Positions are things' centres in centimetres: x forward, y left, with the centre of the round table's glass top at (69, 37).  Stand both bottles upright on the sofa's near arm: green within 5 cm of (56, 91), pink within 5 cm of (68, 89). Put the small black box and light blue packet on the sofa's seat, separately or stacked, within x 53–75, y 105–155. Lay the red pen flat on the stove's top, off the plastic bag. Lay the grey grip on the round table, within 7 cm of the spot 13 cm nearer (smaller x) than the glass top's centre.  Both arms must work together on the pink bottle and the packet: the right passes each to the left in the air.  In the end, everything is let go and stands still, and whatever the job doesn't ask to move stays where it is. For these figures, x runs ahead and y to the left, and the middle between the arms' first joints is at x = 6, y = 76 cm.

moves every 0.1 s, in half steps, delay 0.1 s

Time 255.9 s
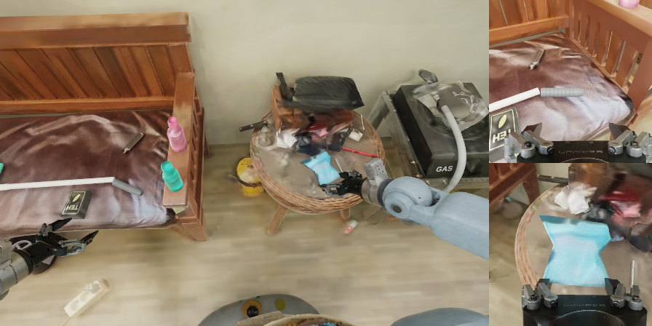C560 R566704350466579551584500555074e648604252 L385696309532566568591501458095e381617175

R465498522500448500490 L618424470500536500506
R462492530502448502490 L618424470500536502500
R464490532502446502490 L622428474502536500500
R460488534502448502490 L626434475502534500500
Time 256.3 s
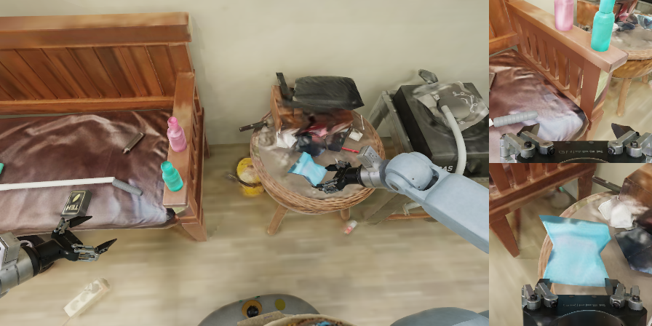C560 R557704352449580532554500584074e647622255 L408681303548566558577500437101e382619171

R462490534502448502490 L629444481500534502500e487484523
R456492529502446502490 L634448488500534502500e481478540
R460494530502446502490 L640464494498532500500
R461494528500446502490 L639474498500530500500
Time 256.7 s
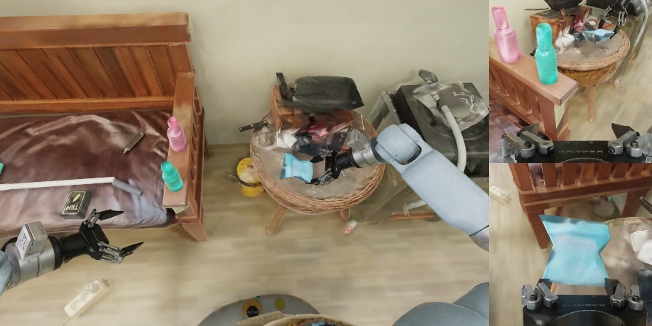C560 R548704355440579510516500599074e637640268 L433671300559566546562500421101e380616177

R464496528500448500490 L640486510500528500500
R464496528502450500490 L639492518500526500500
R475498523500464500490 L636504528498524502500
R484498518500478500490 L631512536498522504500
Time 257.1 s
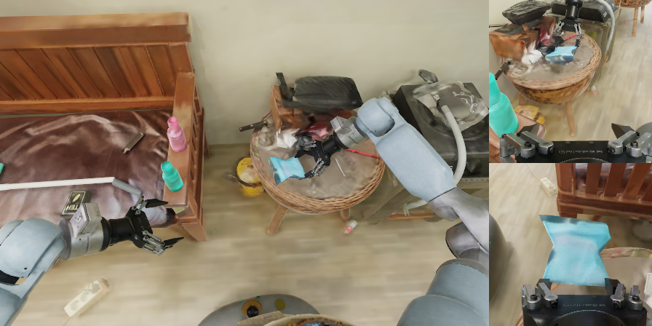C560 R540704358440579487478500598074e624646286 L461667304566566535547501411101e375611196

R497498510500490500490e493470525 L623518549497518506500
R500498504e509462513 L616522562497516506500
R510500503 L608524575497512508500
R504498502 L601528582495510509500
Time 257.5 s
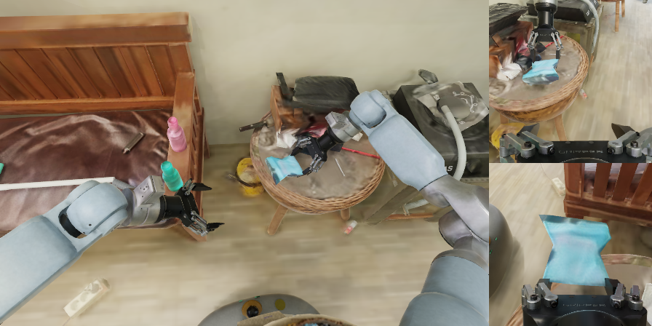C560 R539704360441579482471500596074e620643291 L486671315568569526535501406101e377604229

R500496502 L594530592497506510500
R500496502e509472505 L587534601497504510500e585468647
R500496500e511466505 L583536602497504512500e601462637
R506500501 L576536608496502514500
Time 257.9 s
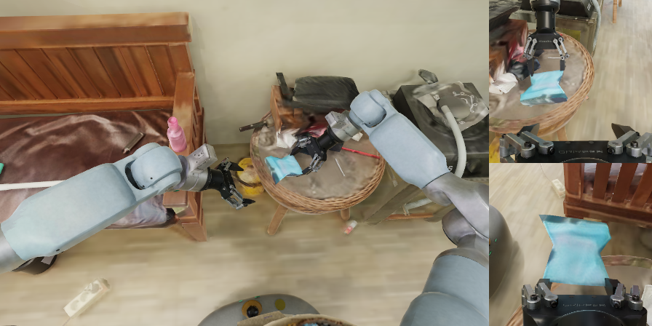C560 R539704360441579482471500596074e621640292 L508678335563575520529500404101e394600263

L574534605497500512500
L573534599497502510500e620480593
Re507472505 L554524575497500508500e597474564
Re509466505 L527516558499500508500
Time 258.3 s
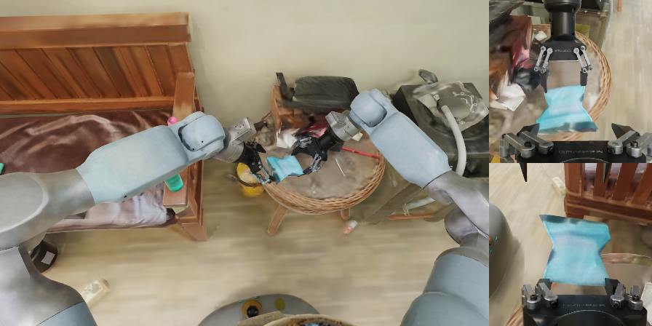C560 R539704360441579482471500596074e622638292 L522683350559579517528499404101e412597280

R504500500 L509508529
L503504510
hold
hold
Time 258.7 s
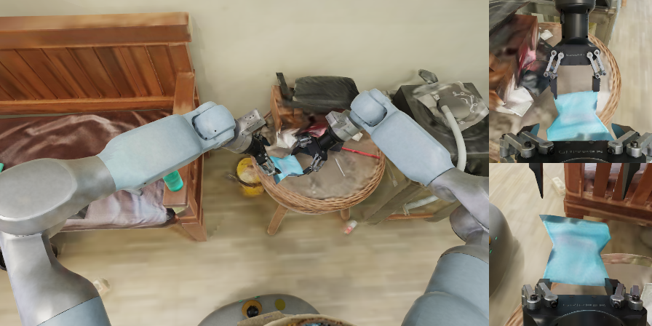C560 R539704360441579482471500596074e622635293 L524684356557580517528500404101e420595285

hold
hold
hold
hold
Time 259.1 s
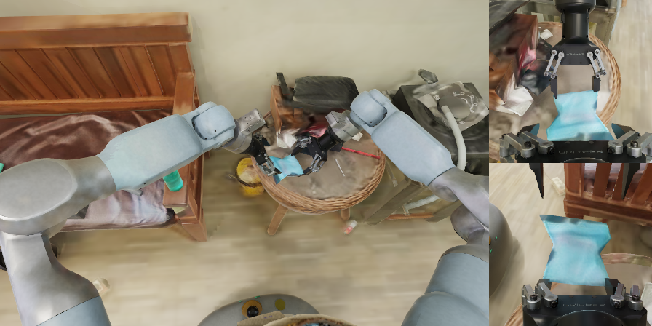C560 R539704360441579482471500596074e623635293 L524685356557580517528500404101e420595285

hold
L514522502
L528544505
L545570507500498500500
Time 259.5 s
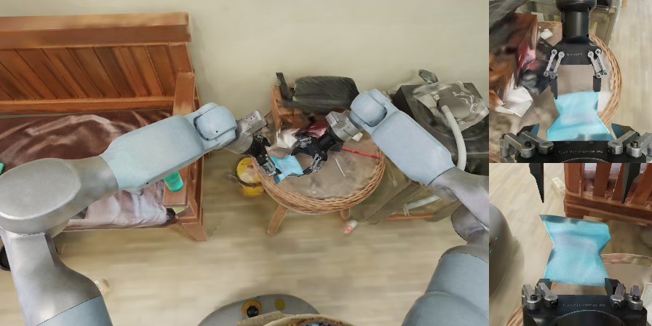C560 R539704360441579482471500596074e623635293 L526687356557580516528500404101e421597286

L555584513e555544531
L547572508e549536526
L531552510
L513522514502498500460
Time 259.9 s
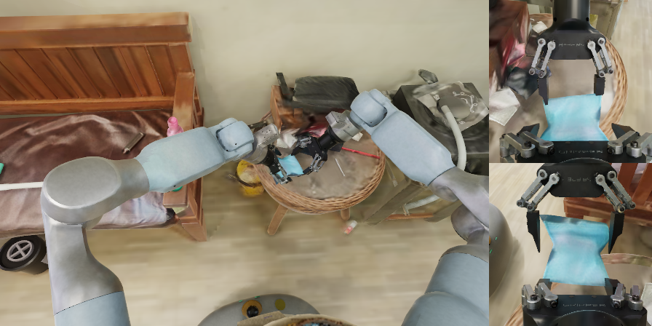C560 R539704360441579482471500596074e623635293 L535701357557581516528500404101e430604291

L503506506502498500460
L498498504502500500460
L500498502500500500460
L498498502500500500460
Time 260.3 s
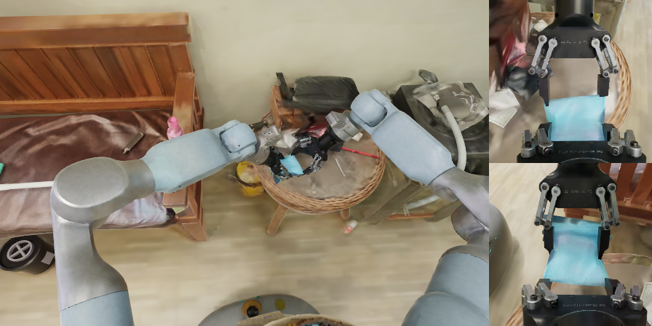C560 R539704360441579482471500596074e623635293 L537703358557580517529500404065e432606292

L498498504500500500460
L498498504500500500460
hold
hold
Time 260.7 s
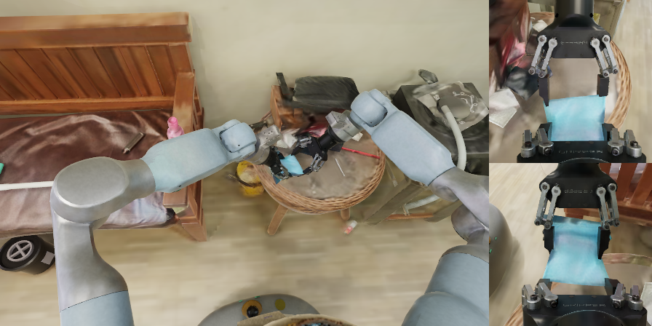C560 R539704360441579482471500596074e623635293 L537703358557580517528500404064e432606292

hold
hold
R500500500500500500514
R500500500500500500508
R500500500500500500506
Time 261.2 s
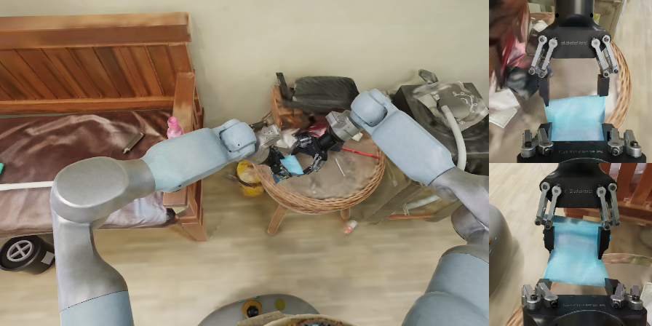C560 R539704360441579482471500596078e623635293 L537703358557580517529500404064e432606292

L500502498500500500460
L502502498500500500460
L502502498500500500460
R513484506500500500513 L502500496
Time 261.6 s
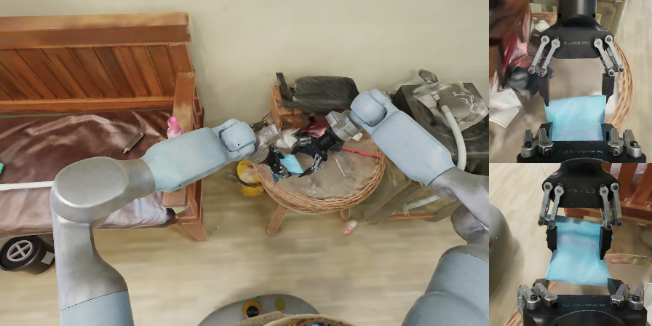C560 R539704360441579482471500596082e623634293 L536703359557580517529500404063e432606292

R527466509500500500513
R558444521502506498500 L486490484500498498490
R581434530502510498496 L471480468500498496490
R604454538500518496475 L446460441501496492490
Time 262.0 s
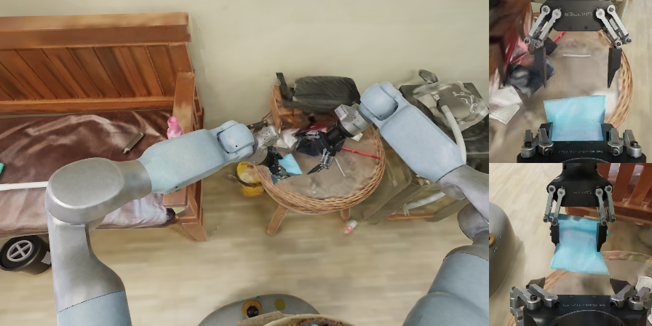C560 R546696361442579483472500596093e625631291 L534702357557580518530501405063e428605290

R618482544501526494477e531468473 L435446420503496490490
R630506541501532490467e532472470 L422438406503496490490
R636514544501534490477 L425436399501498490490e394450409
R634522542501534490476 L423436398503496488490e399452398
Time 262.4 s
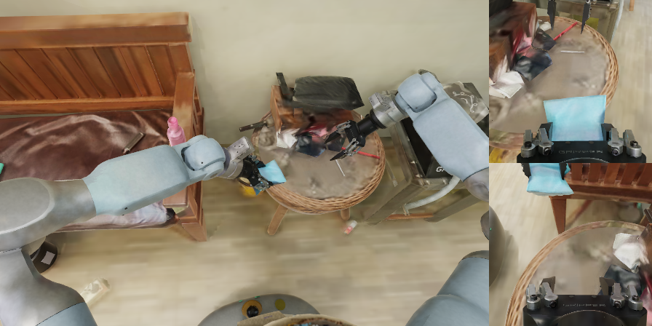C560 R573693370443582495492500600055e631626286 L516691342561576523535501406063e405598274

R634528542499534490486 L419438402503496490490
R634534538497534490487 L417442398501496490490
R634536540499534490493 L419440402503496490490
R632536538499532490495 L414444405503492490490
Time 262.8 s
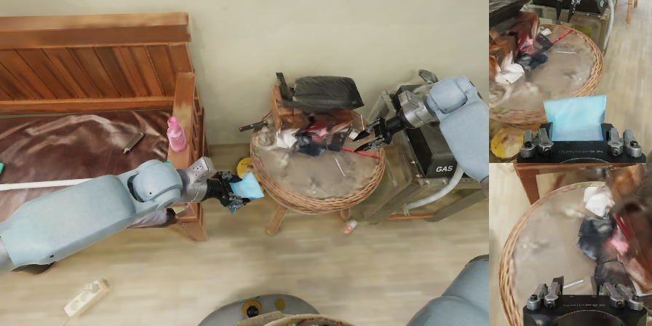C560 R595697378448585506512500599039e633625284 L500681327564572528539501408063e388593252

R627536535497530492500 L410446411503492492490
R591528527499524494500 L401454420503488492490
R564518518498518496500 L396458429503486492490
R533510508500508498500 L388470441501482494490
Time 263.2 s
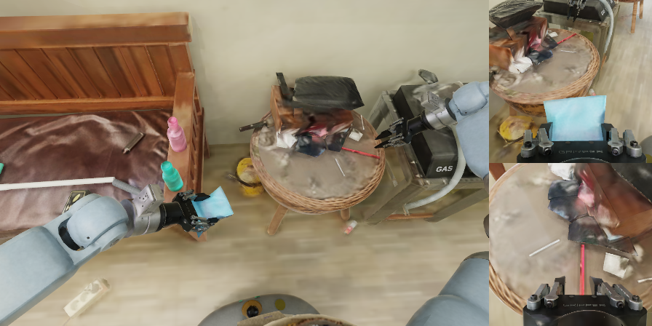C560 R615703384454588514529500596035e631626286 L478671310564568535547501412063e376599217

R514504504 L381476452502478496490
R504502500 L375488467502474496490
L374496477500472496490
L368506494498470500490
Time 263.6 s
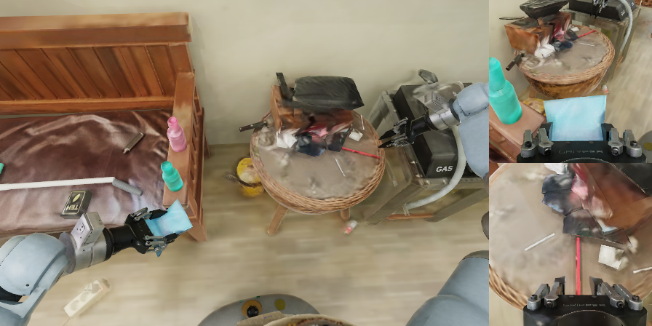C560 R618704385455588515531500595035e630626287 L450669301558567546562500422063e378618182

L364512506498468500490
L365522514496466500490
Re500486502 L367532521496464502490e513494473
Re500484504 L367536531494462501490e501478492
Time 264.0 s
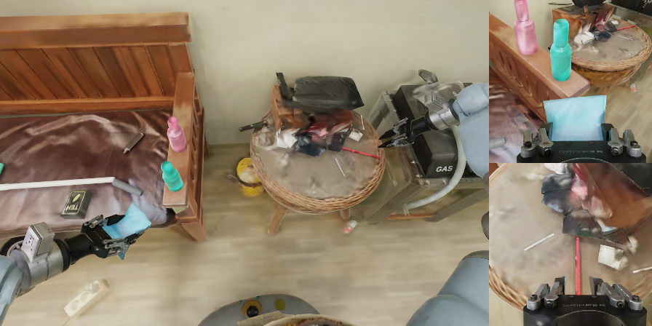C560 R618704385455588515531500595035e630626287 L426673303547568556577499436063e383625172

R506500499 L371542531492464501490
L371544535492464503490
L373546537492464501490
L375546540494464501490
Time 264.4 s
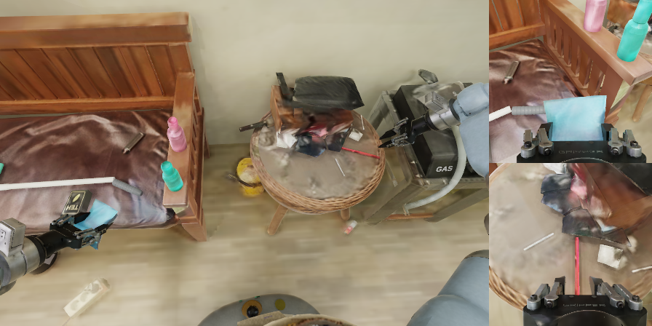C560 R618704385455588515531499595035e631624287 L400681309530572563591498459063e382621173

L373546539494462501490e479466542
L375544540492462501490e478464552
L373546537492464503490
L371546537492464503490
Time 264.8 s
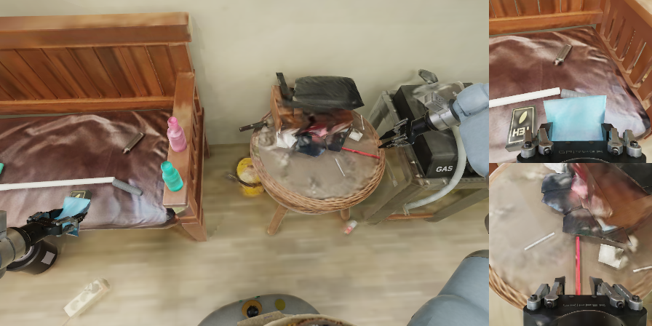C560 R618704385455588515531500595035e631624287 L375690318512575565599497485063e378616182

Re500486504 L371548537492464503490
Re500484504 L371548539492464503490
R504502498 L371548537492464503490
L375556538494470503490
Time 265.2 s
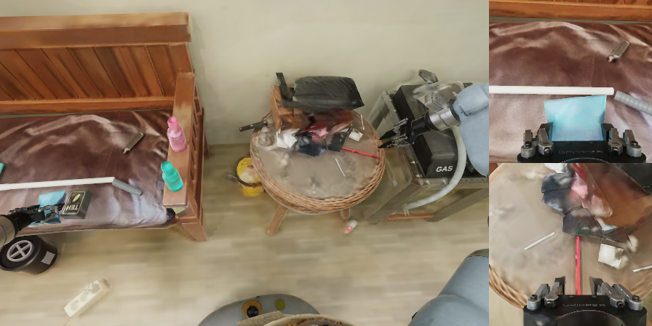C560 R618704385455588515531499595035e631622288 L350699326495578562599498511063e374611198

L378564540494476501490
L391578539496484502490
L399580540498490504490
L425568523496494502490
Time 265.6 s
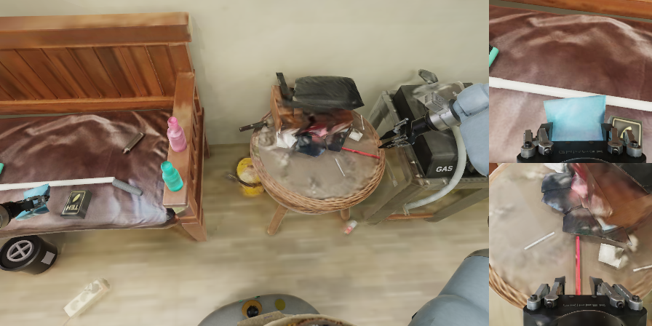C560 R618704384455588515531500595035e631622288 L328712335486580559597499525063e374609219

L444546516
L471518509
L490504503
L502498504
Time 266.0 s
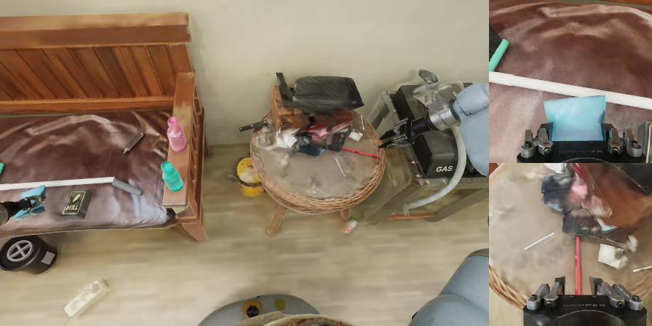C560 R618704385455588515531500595035e631622288 L319720338484581557596501527063e376614232

L504498504
L504498504
L504498504
L504498504
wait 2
R496516504 L502512500
R491532505 L502522500
R481564506 L500532498
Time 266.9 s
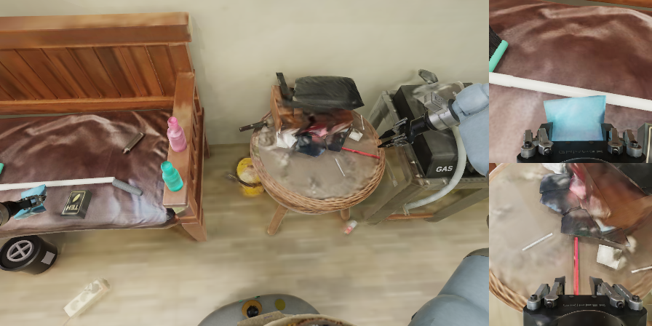C560 R618705386455588516531499595035e630623289 L320721338484580557596500527063e376615232

R477586509 L498532500
R473586507 L498532498
R477574505 L498530498
R485552504 L496518498
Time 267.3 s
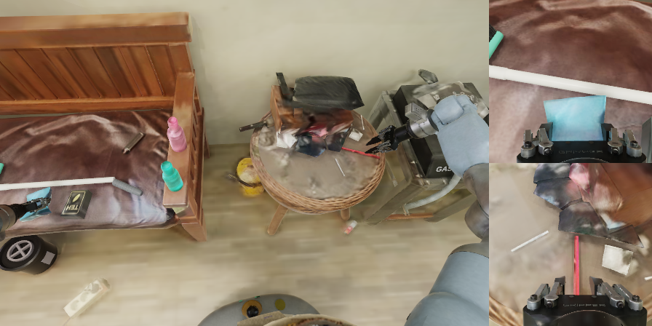C560 R612720388455588515530499595035e625629293 L320728339484580557596500526063e377618235

R488540501 L498506500
R496520500498502498465 L498498500500500500532
R500510498498502500465 L500500500500500500532
R500502498498500500477 L498500500500500500528
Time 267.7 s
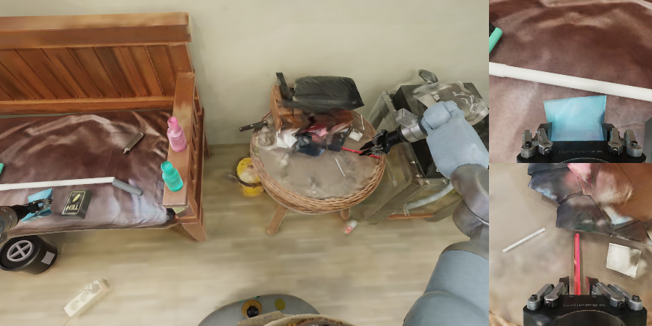C560 R610726389456588515531499595016e622632295 L320729338484581557596500526074e378619236

R500502498500500500494 L498500498500500500511
R500502496500500500494
R500502496498500500494
hold
